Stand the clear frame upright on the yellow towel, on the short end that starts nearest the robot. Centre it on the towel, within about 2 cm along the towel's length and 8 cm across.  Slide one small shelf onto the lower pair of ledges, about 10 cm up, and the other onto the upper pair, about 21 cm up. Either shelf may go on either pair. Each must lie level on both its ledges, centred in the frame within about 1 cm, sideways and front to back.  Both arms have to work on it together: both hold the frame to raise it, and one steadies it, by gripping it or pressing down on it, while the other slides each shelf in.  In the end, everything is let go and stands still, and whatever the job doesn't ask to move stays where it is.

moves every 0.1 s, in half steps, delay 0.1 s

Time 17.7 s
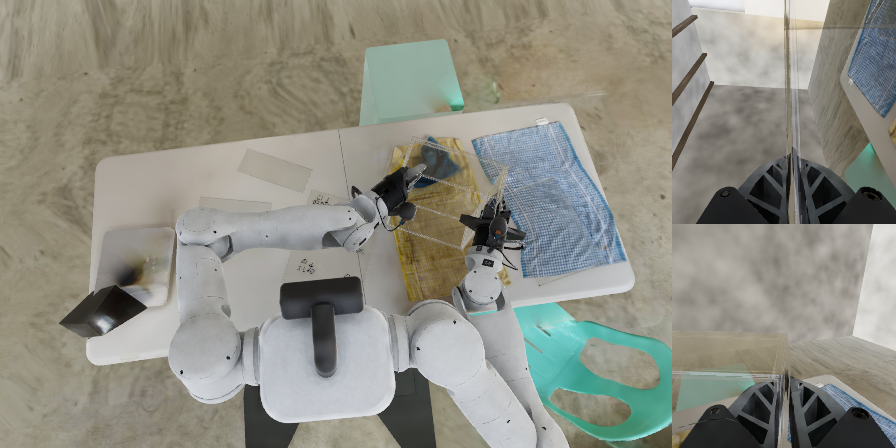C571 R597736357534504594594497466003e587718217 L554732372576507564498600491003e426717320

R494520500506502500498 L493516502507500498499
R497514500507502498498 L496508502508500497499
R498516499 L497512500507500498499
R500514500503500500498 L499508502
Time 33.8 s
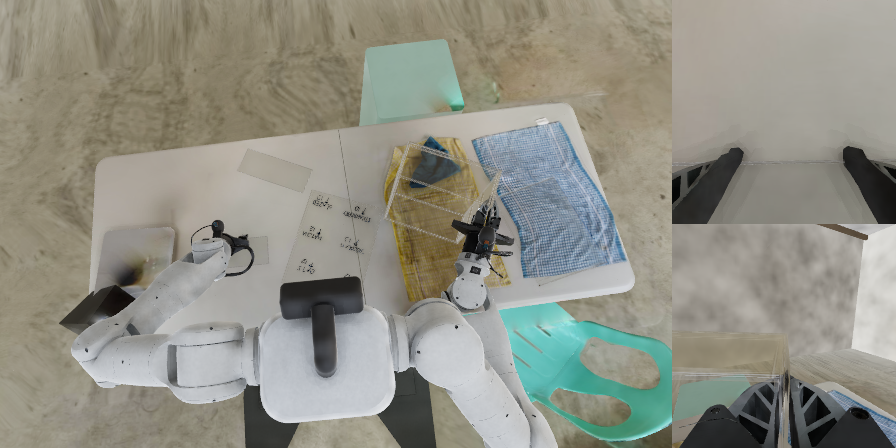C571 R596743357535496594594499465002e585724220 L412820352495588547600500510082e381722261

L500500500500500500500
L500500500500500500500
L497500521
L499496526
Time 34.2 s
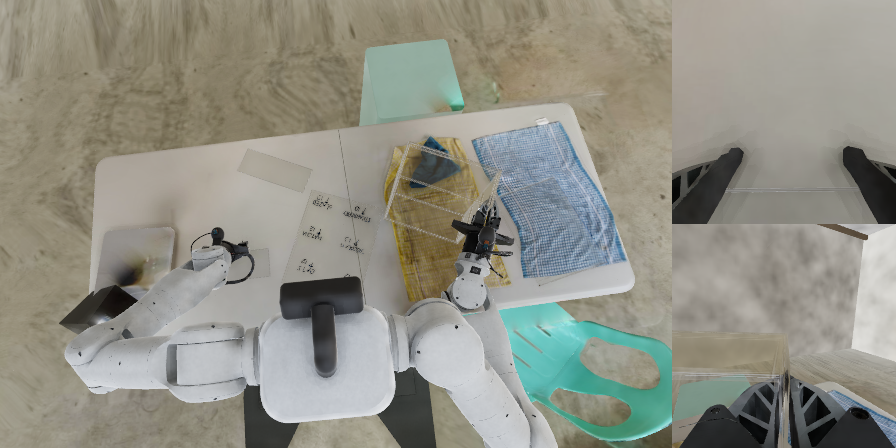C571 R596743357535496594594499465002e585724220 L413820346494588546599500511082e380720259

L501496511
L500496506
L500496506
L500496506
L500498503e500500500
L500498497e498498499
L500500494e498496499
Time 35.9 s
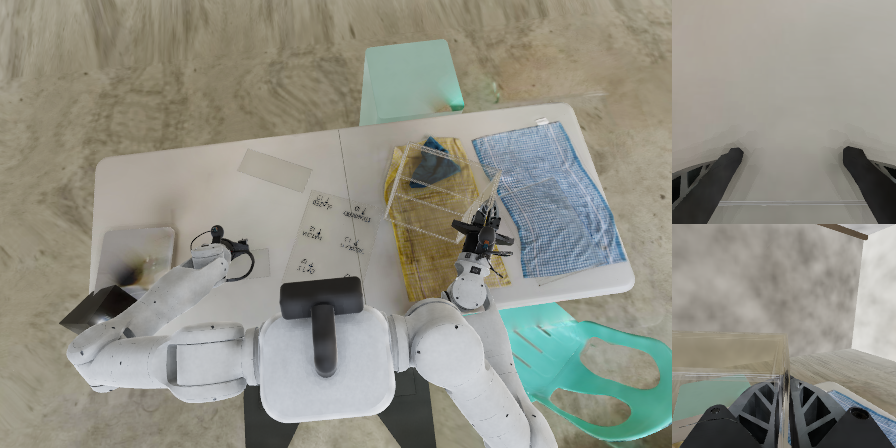C571 R596743357535496594594499465002e585724220 L412820348494588547599500512082e380721259

L503504487
L503504481
L504504474
L504504471
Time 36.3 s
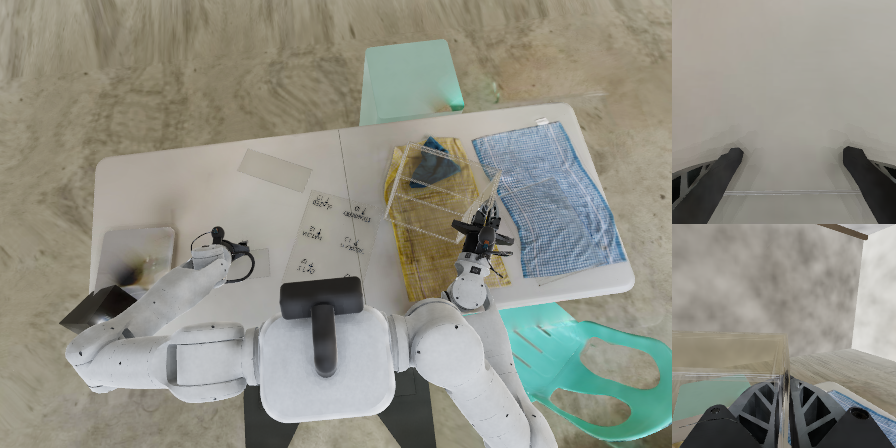C571 R596743357535496594594499465002e585724220 L413820346495589546599500511082e380720259

L502504470
L502504470
L502504467499498502500
L502504464
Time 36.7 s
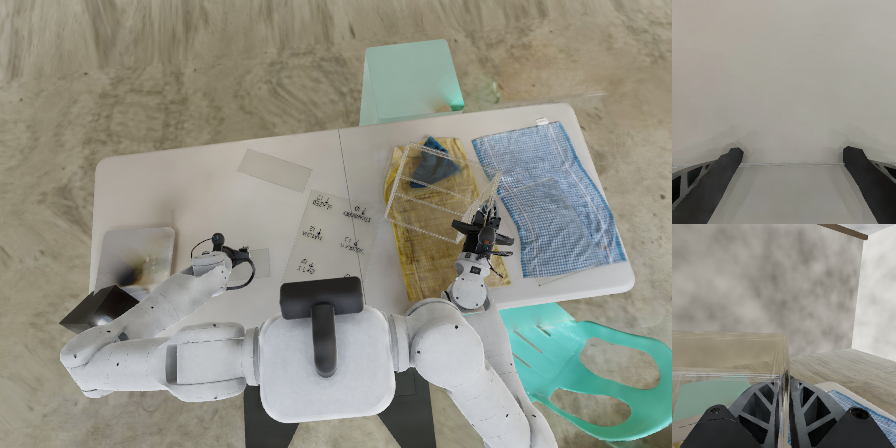C571 R596743357535496594594499465002e585724220 L413820341494589546599500512082e379718257

L502504457497496500500
L501504450497494500500
L504504446498494499500
L504504446499496502500
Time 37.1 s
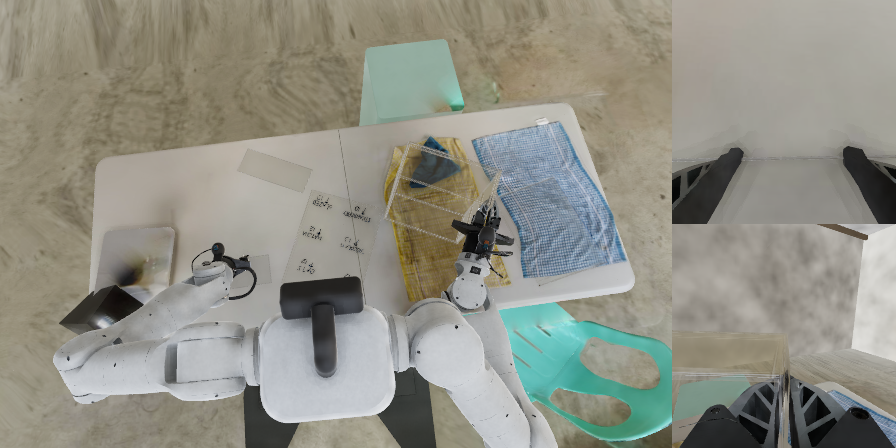C571 R596743357535496594594499465002e585724220 L414820333493589546599500515082e377715255

L506506444499496502500
L507504446
L506504444497498500500
L506504444497496500500
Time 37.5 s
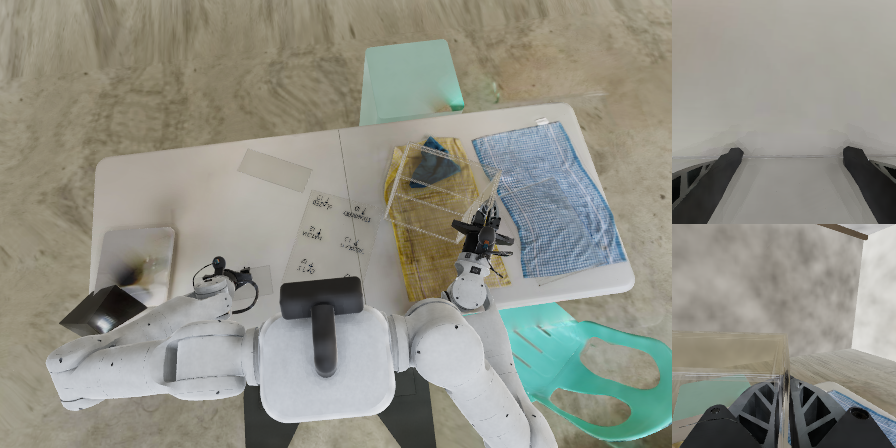C571 R596743357535496594594499465002e585724220 L415820324492588546598500518082e376711252

L507504446
L507504446497498500500
L507504446
L509504444497498500500
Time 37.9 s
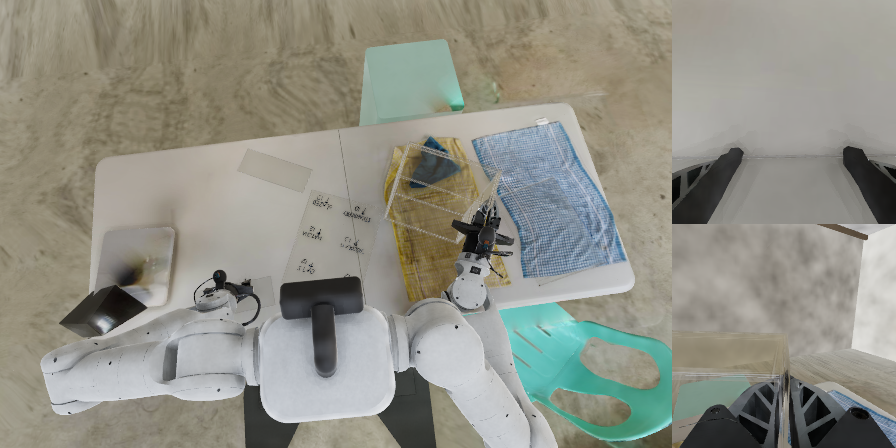C571 R596743357535496594594499465002e585724220 L417820314491588546598500520082e375708250

L509504444
L510504445497498500500
L510504445
L510504445
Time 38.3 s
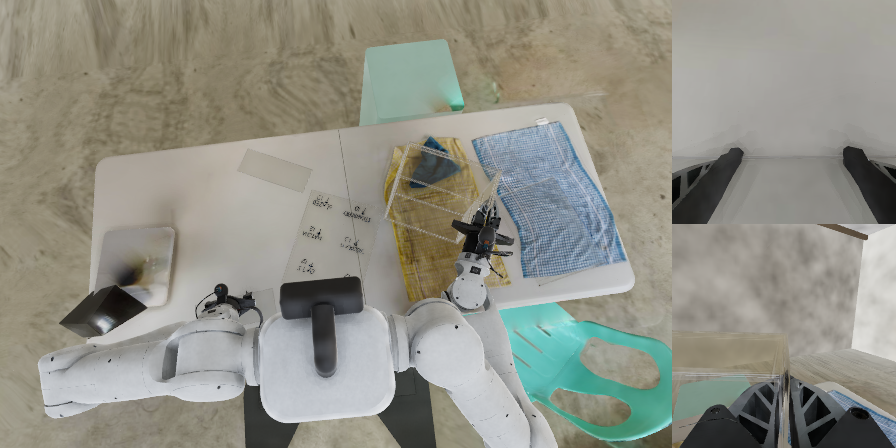C571 R596743357535496594594499465002e585724220 L419820305490588546598500522082e375706249

L507504448
L508504451496498502500
L508504457
L510504464
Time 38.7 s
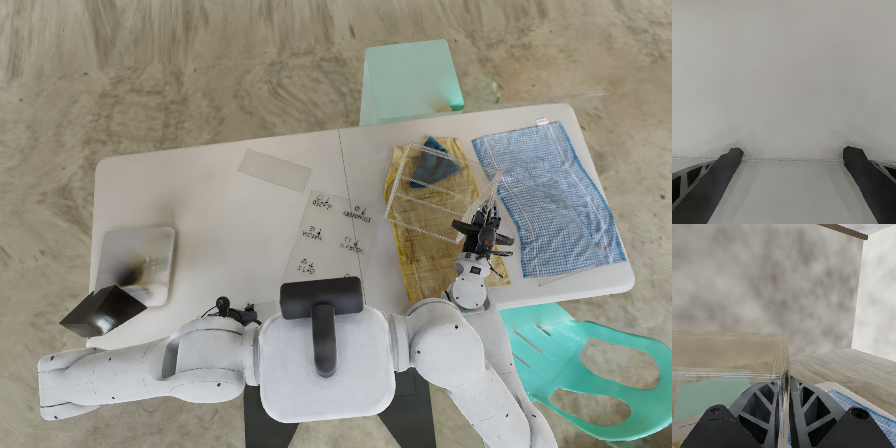C571 R596743357535496594594499465002e585724220 L420820296489589545597501523082e375705248

L508504470
L506504471
L505504473
L504504471
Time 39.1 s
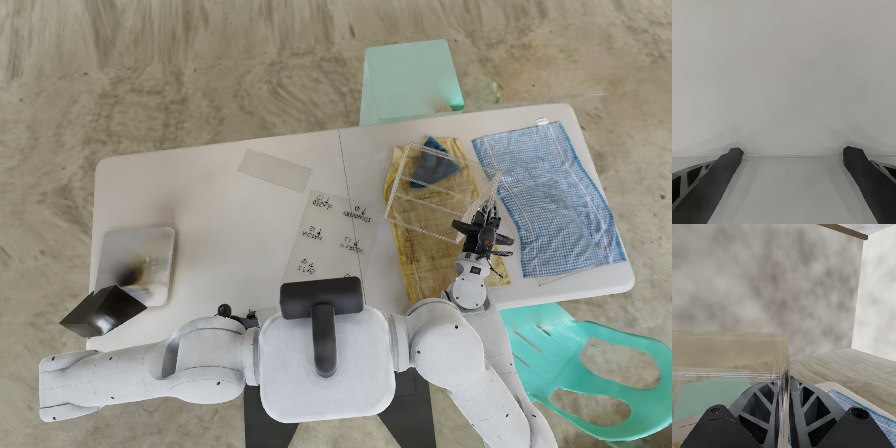C571 R596743357535496594594499465002e585724220 L422820292489589545597500523082e375706247

L503504479
L504504480
L503504479
L503504479
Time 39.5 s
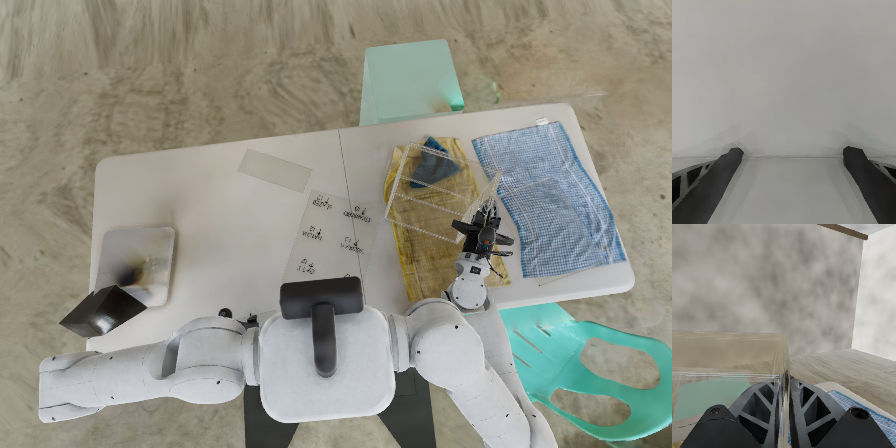C571 R596743357535496594594499465002e585724220 L422820289489589545597500523082e375706246

L503504479
L503504479
L504504480498502499500
L502504483
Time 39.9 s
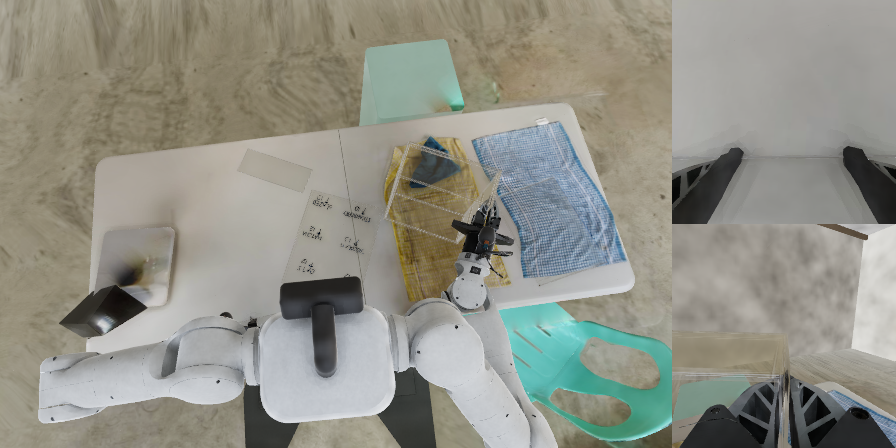C571 R596743357535496594594499465002e585724220 L423820286489589545597500522082e375706246

L500504487
L498504490
L499504492
L499504492
L499504492
L499504492
L499504492
L499504492
L499504492
L499504492
L499504492
L499504492
L499504492
L497500497
L496496505
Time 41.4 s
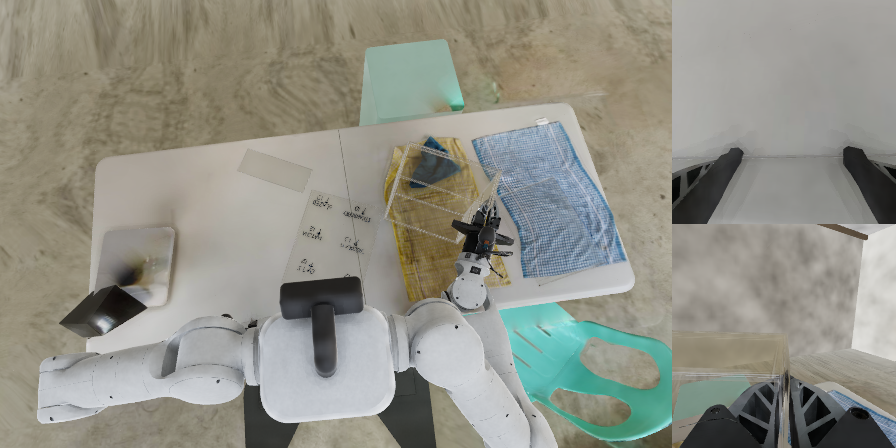C571 R596743357535496594594499465002e585724220 L423820285490589545598500522082e375705246

L495474509505508507500
L495452515514518515500
L500460497515524516500
L502474486517526517500
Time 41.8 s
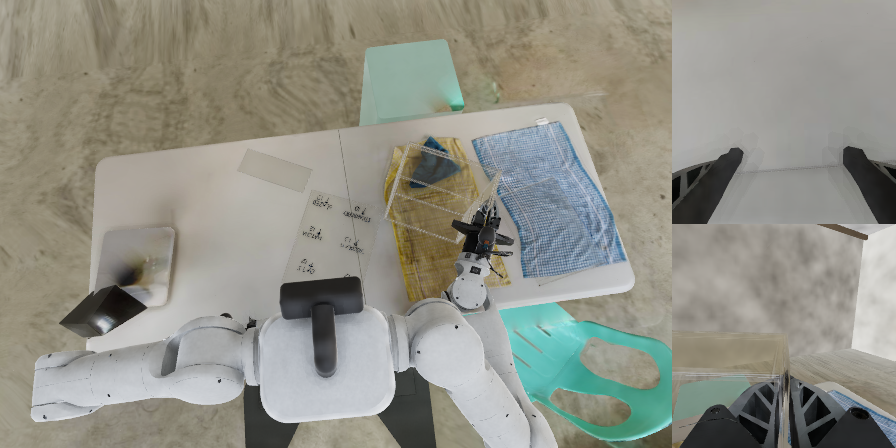C571 R596743357535496594594499465002e585724220 L423814287489585551599505513082e375703246

L499480470517526517500
L501484459517526517500
L499488452516528519500
L502490449516526519500
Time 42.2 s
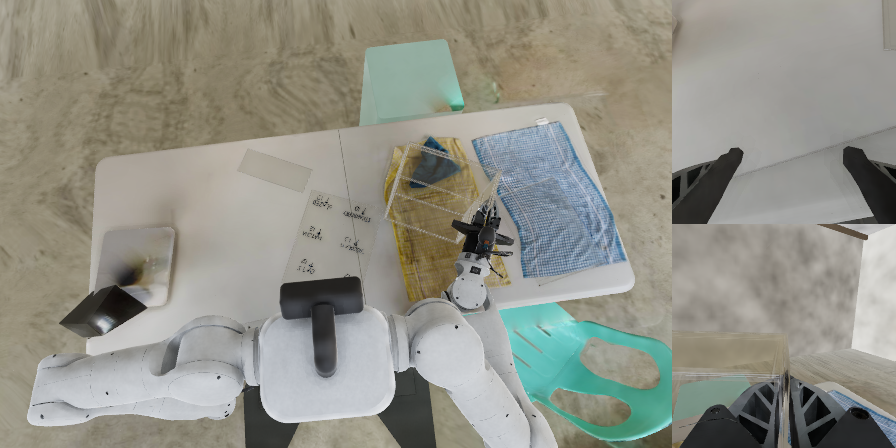C571 R596743357535496594594499465002e585724220 L423809282490576565598518494082e375703244

L501494453516526519500
L504498456515528516500
L503500463517528517500
L503502463517526520500
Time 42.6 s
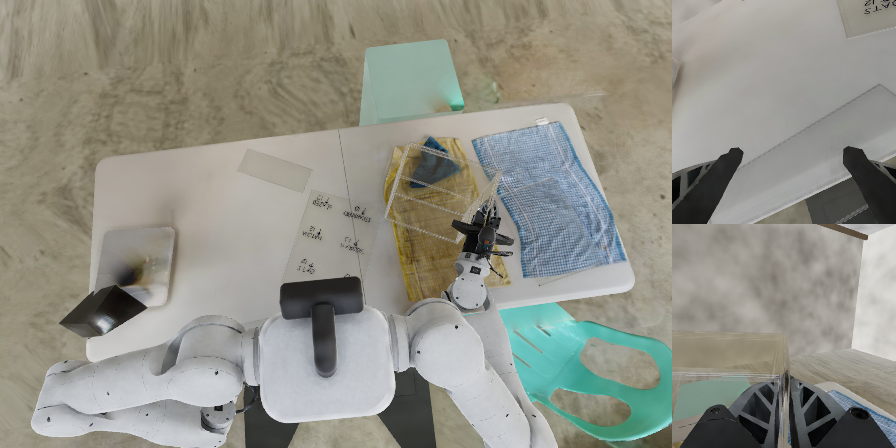C571 R596743357535496594594499465002e585724220 L423807274494567574593531479082e376705241

L506504466518526518500
L509504465517526517500
L507504467517528517500
L510504467517528517500
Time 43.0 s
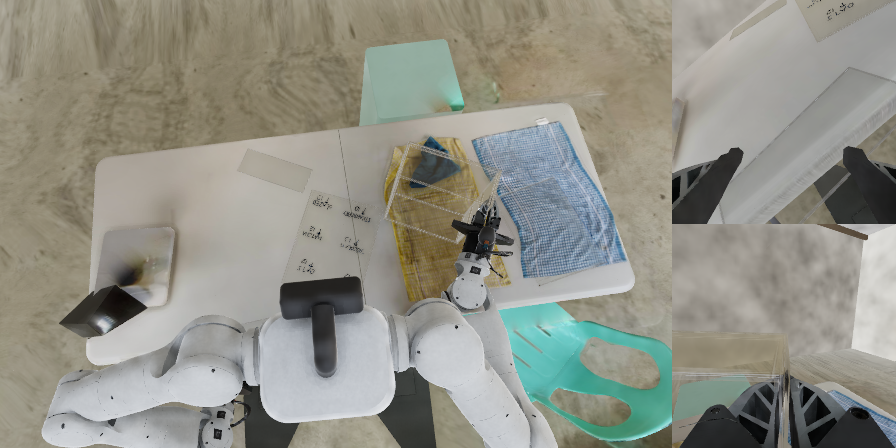C571 R596743357535496594594499465002e585724220 L425807267503555584580549465082e379710236

L508504470518526518500e519516466
L509504474518526518500e520514464
L504506477517526520500
L506506481518528518500
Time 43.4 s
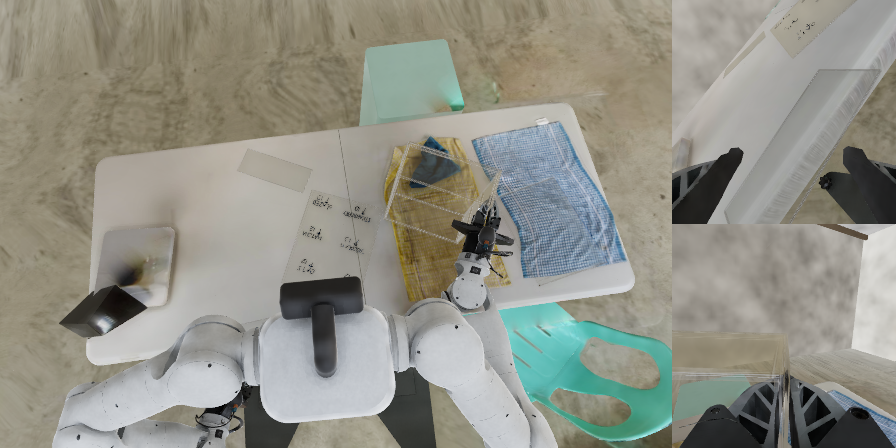C571 R596743357535496594594499465002e585724220 L427808261514544588564564458082e383714230

L504504493520528517500
L503506500520526517500
L500508503518526518500e513510482
L502512504518528518500e514510481
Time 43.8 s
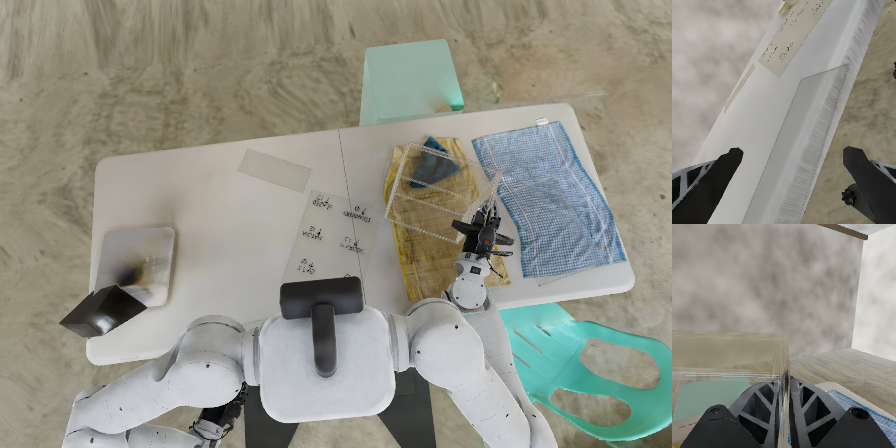C571 R596743357535496594594499465002e585724220 L428809259528535590546577456082e385717229

L497516500518526518500
L499520502518526518500
L498522509521528518500
L499524510521528518500
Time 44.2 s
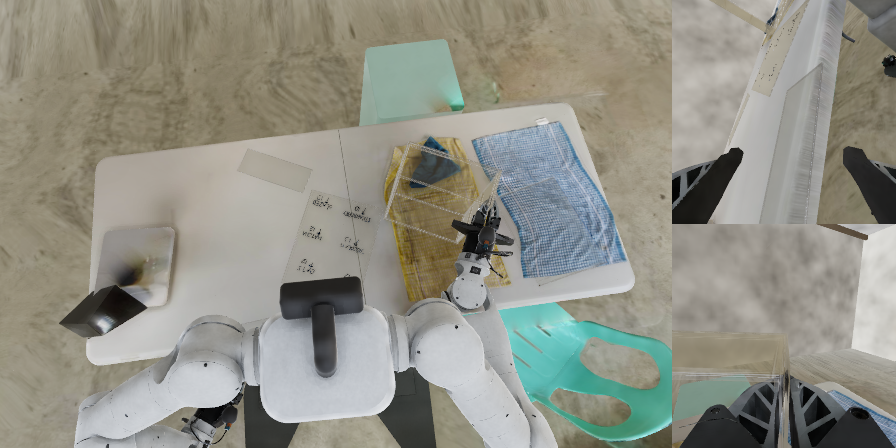C571 R596743357535496594594499465002e585724220 L428812258542528586526587459082e388720227

L501528511520526520500
L501528511520526517500e521528497
L496516529511516509500e510514498
L488506542
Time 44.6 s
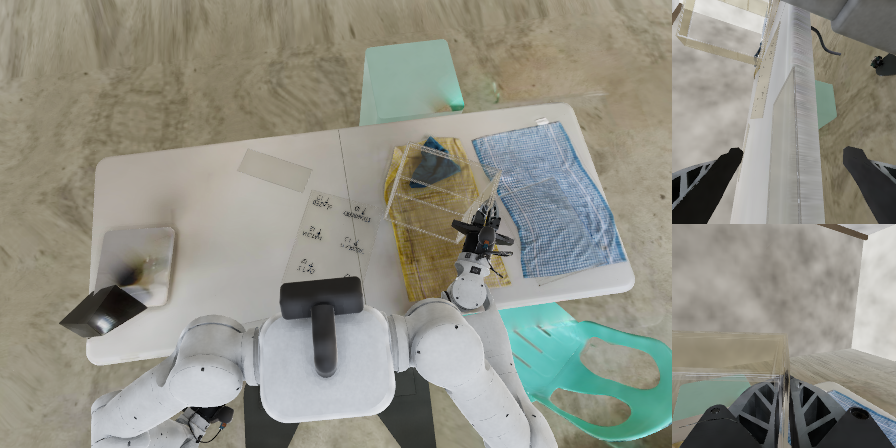C571 R596743357535496594594499465002e585724220 L429817259555524580508594467082e391726227

L491498535
L495498525
L494486532
L493476542
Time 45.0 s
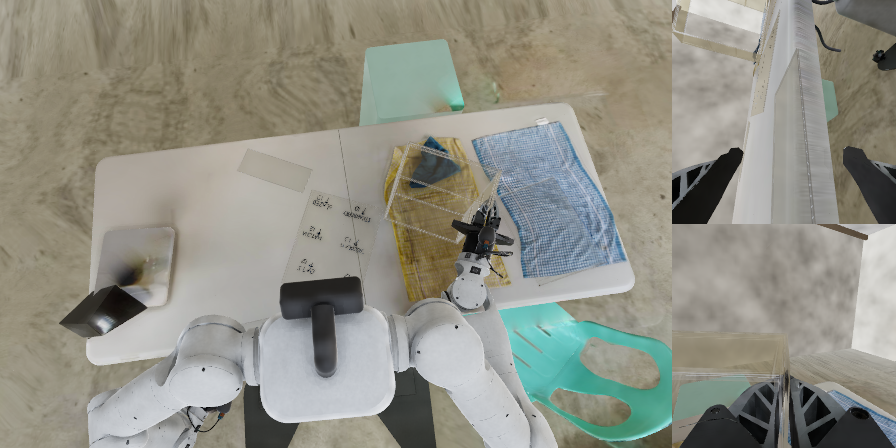C571 R596743357535496594594499465002e585724220 L427817265555524580507594467082e389725228

L491482529
L497492510e500494494
Le505500491
hold
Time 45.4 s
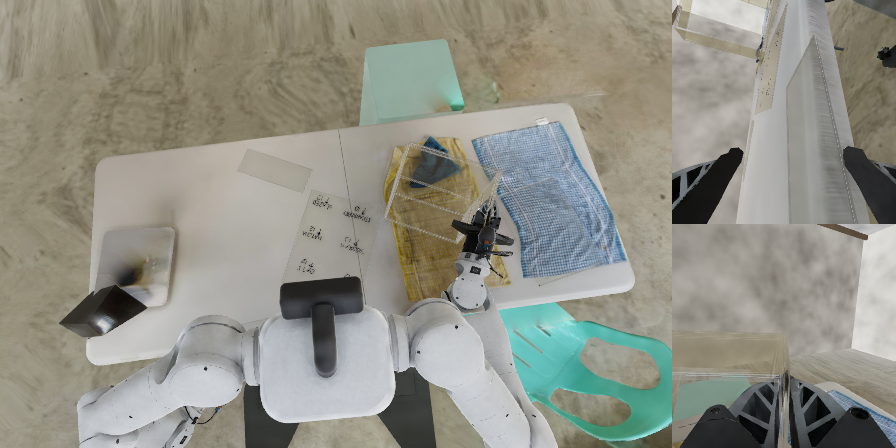C571 R596743357535496594594499465002e585724220 L426815269555524580506594468082e387721230

hold
hold
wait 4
L500500503501500498460
L499500502501500498460
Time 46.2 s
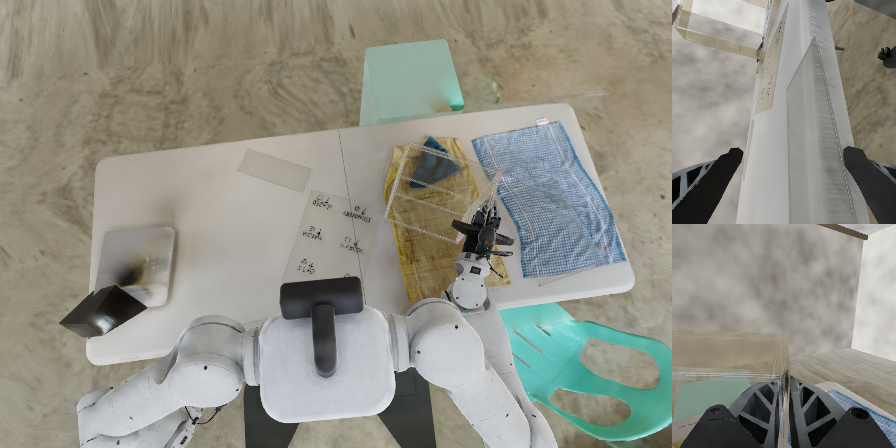C571 R596743357535496594594499465002e585724220 L426815269555523580507594468075e387721229

L497500500502500501460
L498500499502500501460
L498500499500500500464
L497500500500500500482
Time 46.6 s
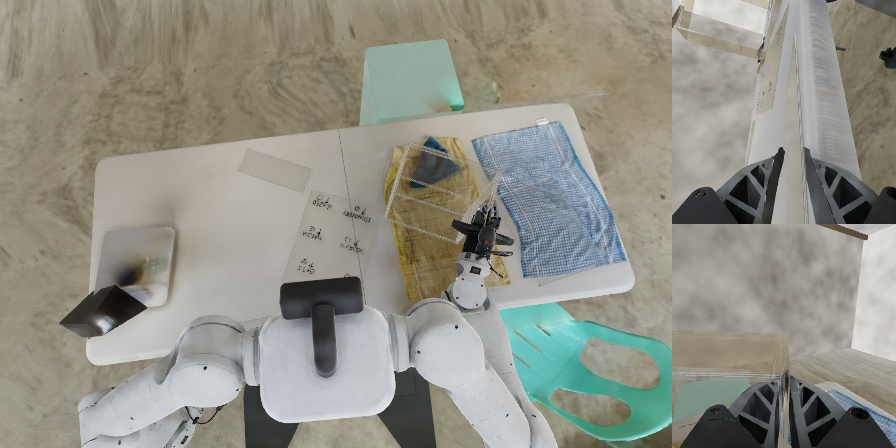C571 R596743357535496594594499465002e585724220 L426815269555523580507594468011e387722229

L497498500
hold
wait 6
L500460521
L500420543
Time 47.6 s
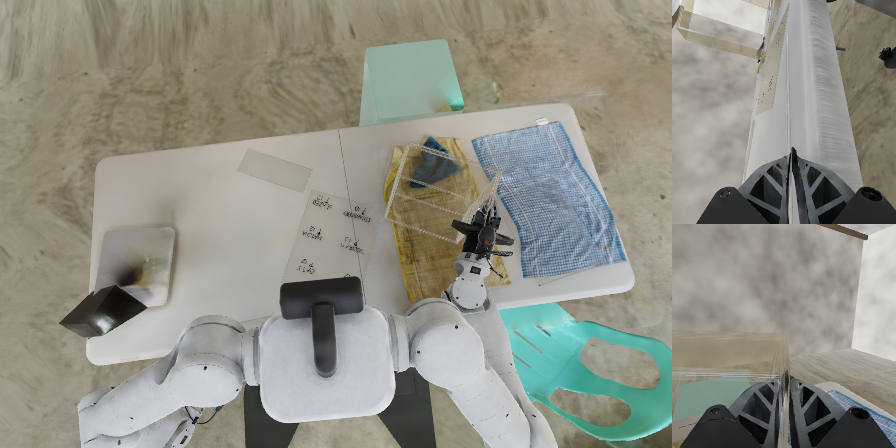C571 R596743357535496594594499465002e585724220 L426813270555523580507595468003e386720230

L503432555
L509460558
L512470566
L506482542
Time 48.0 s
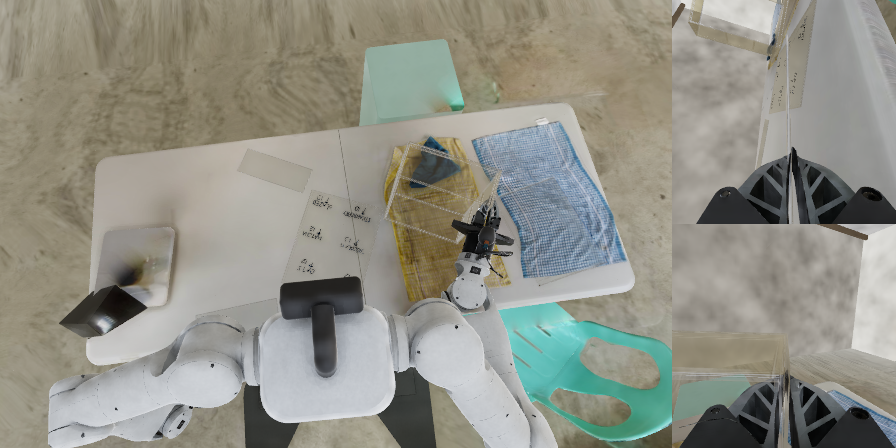C571 R596743357535496594594499465002e585724220 L427802282555523580508594468003e379709236

L508486546
L514486560
L517478575
L511486546
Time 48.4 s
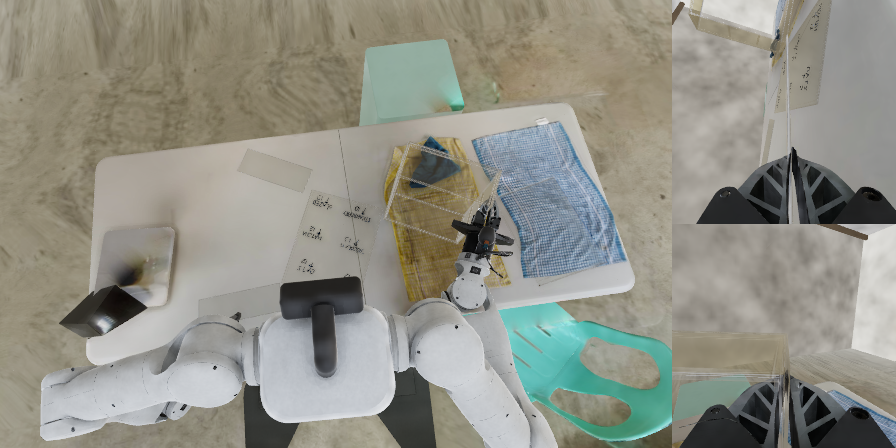C571 R596743357535496594594499465002e585724220 L430799292555524580507594467003e377706239

L513488546504502501499
L519490558503506503499
L520482575506506502499
L511488549506504502499
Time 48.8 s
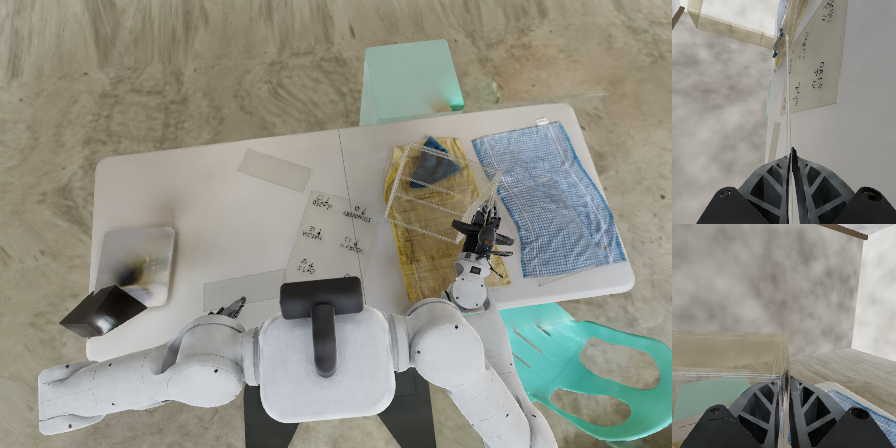C571 R596743357535496594594499465002e585724220 L433797303557523579505595468003e376706242

L515488547504504501499
L524492558503508503499
L528482574507508501499
L516486548504504501499
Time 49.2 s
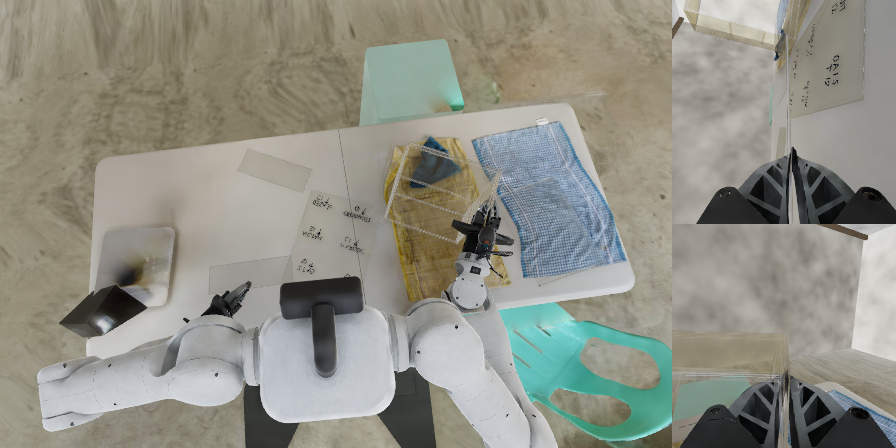C571 R596743357535496594594499465002e585724220 L437795313560522577503595470003e376706244

L521488547506504502499
L528492556506506502499
L535482570507508501499
L522486548504504501499
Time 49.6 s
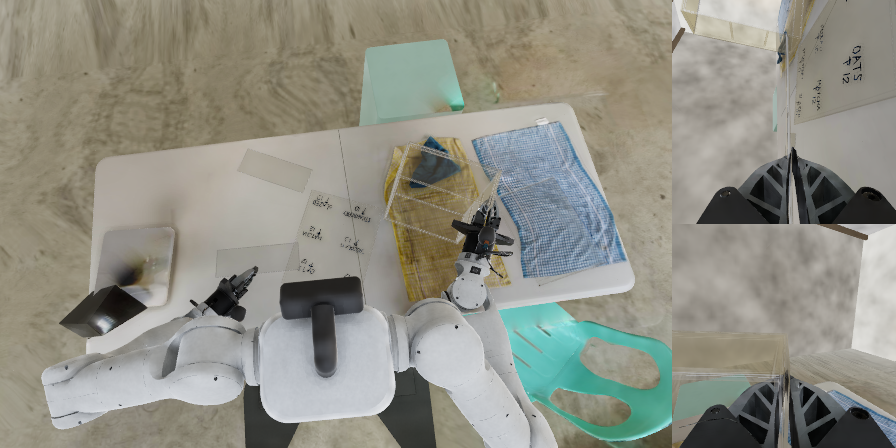C571 R596743357535496594594499465002e585724220 L442794324563522575500596473003e377710245

L530484542509506502499
L544488543507510504499
L552482556509512502499
L531484537507508501499
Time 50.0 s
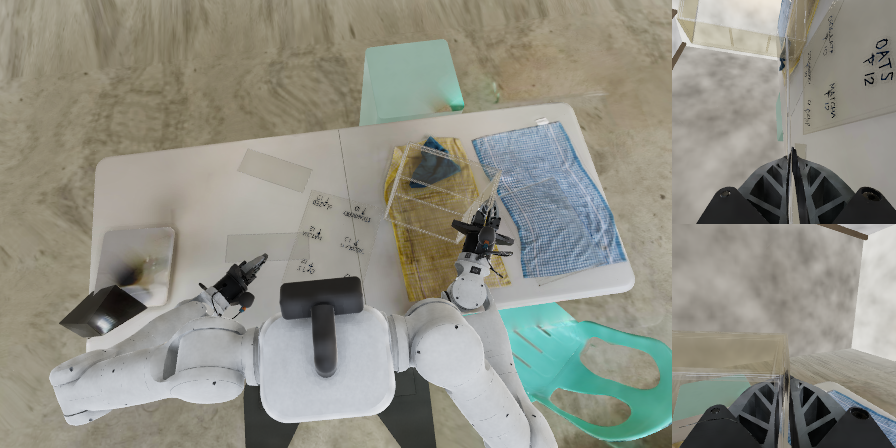C571 R596743357535496594594499465002e585724220 L449792332567520572496597476003e378714246

L539484523507506504499
L561488512506510505499
L576480513509514502499
L547488509507510501499
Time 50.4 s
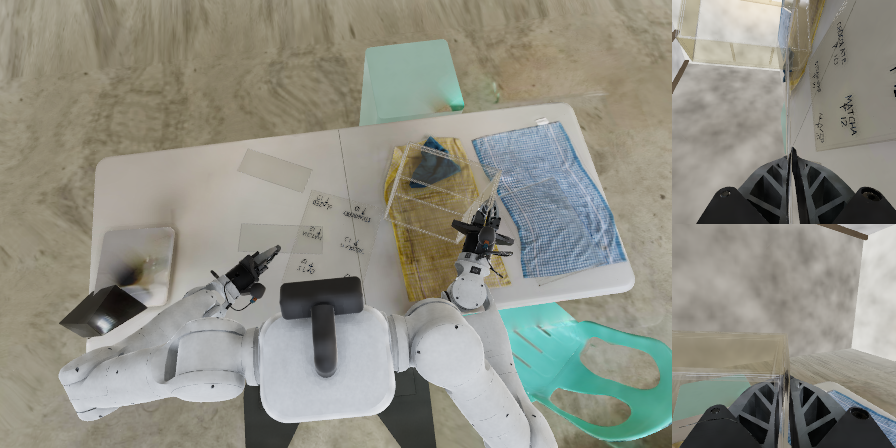C571 R596743357535496594594499465002e585724220 L459789336571519568491598481003e380719247

L547490509504508501499
L562492508505508504499
L576484510509510502499
L550490506506508500499
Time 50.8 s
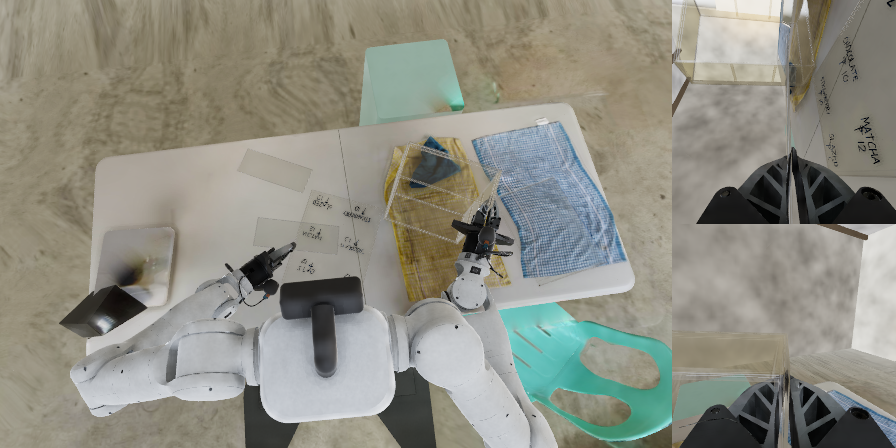C571 R596743357535496594594499465002e585724220 L470787338575518564488598486003e383724249

L549490508504506501499
L563494507505508504499
L577486506507510501499
L550490506506506500499
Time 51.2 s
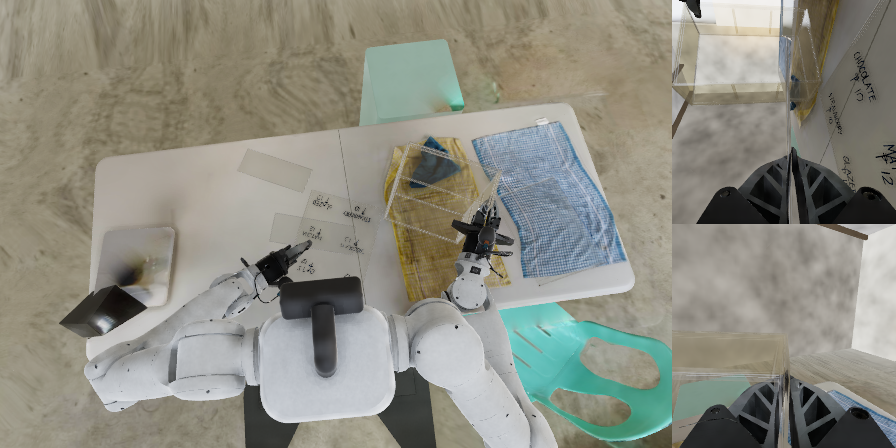C571 R596743357535496594594499465002e585724220 L482786339578518560485598490003e386729251

L549490508504506501499e514520520
L563494507505508504499e520526525
L577488506506510502499
L550490506504506501499
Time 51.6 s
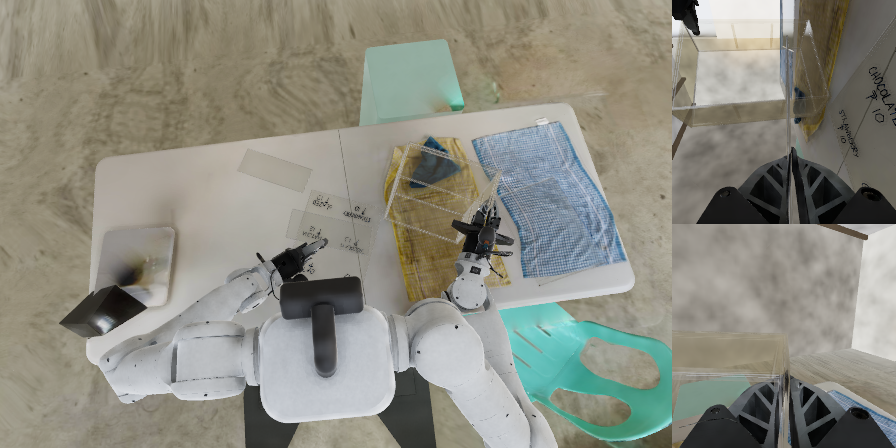C571 R596743357535496594594499465002e585724220 L493785340581518556483598494003e390735254

L550490506506506500499
L564494505506508502499
L577492503504510501499
L550494503503506500499
